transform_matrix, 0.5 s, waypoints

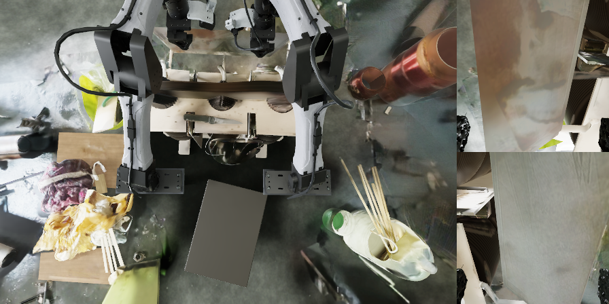R 431 -109 518, -3 -5 -100, 100 -2 -3, 94. L 447 122 527, -6 -1 -100, -100 0 6, 93. Camera -2 -11 1192, 13 0 -99, 1 -100 0
right matrix: 0.021 0.999 -0.027 0.431 0.998 -0.022 -0.051 -0.109 -0.052 -0.026 -0.998 0.518; gripper: 0.094
left matrix: 0.004 -0.998 -0.064 0.447 -1.000 -0.003 -0.013 0.122 0.013 0.064 -0.998 0.527; gripper: 0.093

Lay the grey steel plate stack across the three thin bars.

right matrix: 0.023 0.999 0.032 0.435 0.998 -0.021 -0.058 -0.111 -0.057 0.034 -0.998 0.542
left matrix: -0.019 -0.998 -0.054 0.443 -0.999 0.022 -0.038 0.116 0.039 0.053 -0.998 0.540; gripper: 0.094
